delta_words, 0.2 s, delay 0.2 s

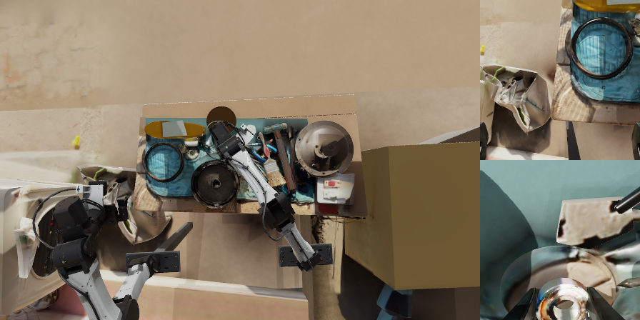R -29 1242 88, -1 100 2, 80 2 -60, 33. L -398 954 -77, -3 90 44, 100 1 4, 98. Camera 1259, 0 100 5, 100 0 0

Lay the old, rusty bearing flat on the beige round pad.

R left 5 up 4 away 3 tipaway 1 ccw 1 tipleft 1 close 33 L right 0
